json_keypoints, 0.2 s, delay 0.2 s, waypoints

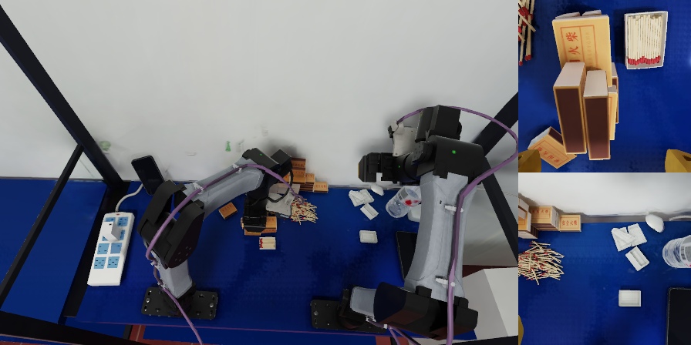R 277 -269 318, 49 2 -87, 3 -100 0, 93. L 235 41 112, -4 3 -100, -100 -2 4, 66. Camera -133 26 881, 56 2 -83, 7 -100 3
{"right": {"points": [217.8, -271.2, 422.1, 274.8, -212.4, 317.7, 278.4, -325.3, 317.3]}, "left": {"points": [239.4, 37.7, 231.9, 191.4, 40.7, 113.8, 277.8, 42.2, 110.4]}}

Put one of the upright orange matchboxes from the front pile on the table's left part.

{"left": {"points": [245.5, 37.4, 210.7, 200.9, 35.6, 91.2, 287.3, 40.0, 90.2]}}
